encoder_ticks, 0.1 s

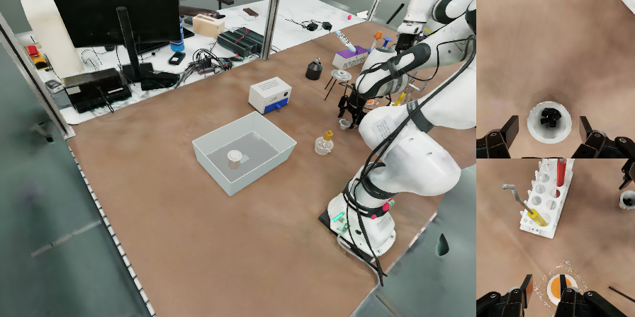R joints 40 -1 4 -137 23 132 -111, 300 -153 189, -24 20 -95, 65 76 0, 37. L joints -108 30 49 -136 -46 149 83, 297 137 36, 0 0 -100, -97 25 -1, 78. Camera -57 1133 788, 48 -45 -76, -62 -78 7
2502,2032,2099,486,2314,3545,790,37,814,2392,2604,497,1530,3744,2990,78

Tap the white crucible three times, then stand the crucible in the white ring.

2502,2032,2099,486,2314,3545,790,37,819,2403,2601,503,1526,3739,2991,78
